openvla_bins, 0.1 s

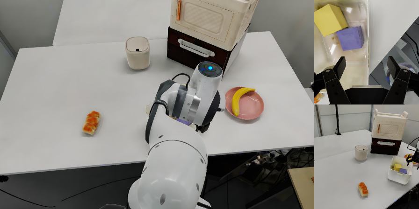R 137 77 917, -4 51 86, 59 71 -40, 82. Camera 944, -1 -56 -83

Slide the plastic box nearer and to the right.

121 121 117 128 128 128 254
